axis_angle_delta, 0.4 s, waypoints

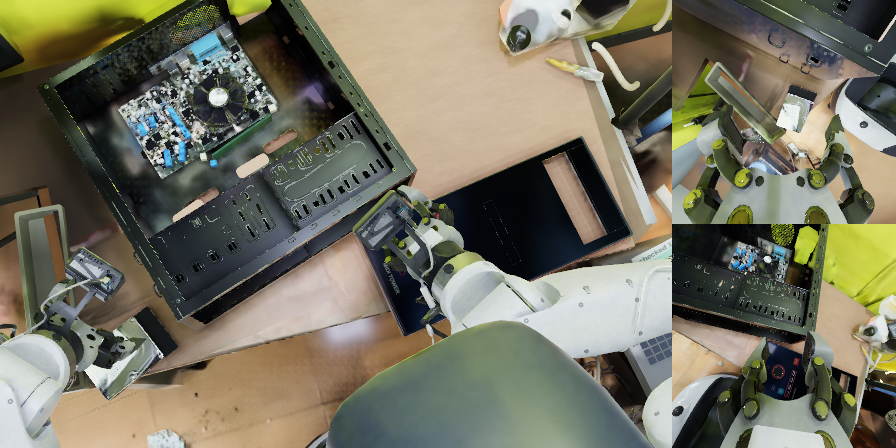R 375 -126 253, 81 14 -57, 31 -92 22, 48. L 424 289 177, 31 -33 -89, -84 -54 -9, 113. Camera 192 44 1330, 18 -9 -98, -43 -90 0

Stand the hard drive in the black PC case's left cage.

right position: -10.1 5.1 -11.3; rotation: 0.68 -0.58 0.45 27.2; gripper: 4.7
left position: -3.7 4.0 -9.5; rotation: 0.36 0.40 -0.85 21.3; gripper: 11.1
